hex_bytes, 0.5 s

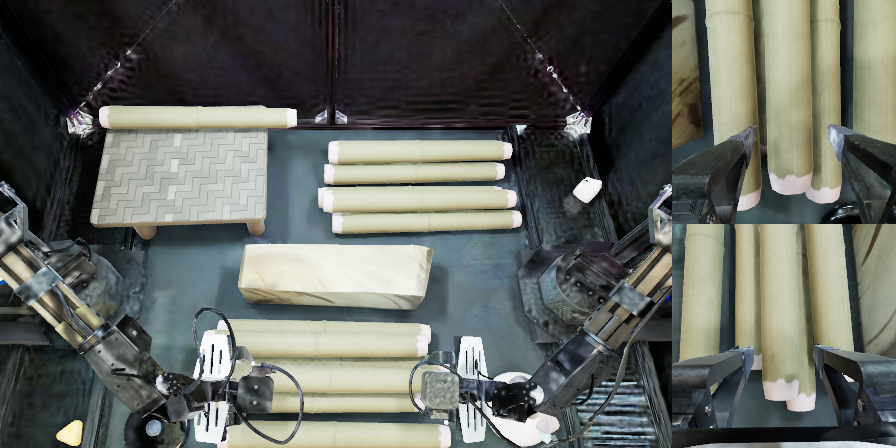R 167 850 129, -56 80 22, 4 -23 97, 49. L -130 848 130, 42 88 21, -1 23 -97, 56. Camera 959, 2 90 44, 100 -2 0

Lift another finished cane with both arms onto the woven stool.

8057FE7FD7FA7FF80840F7FC7FF80D800800800282
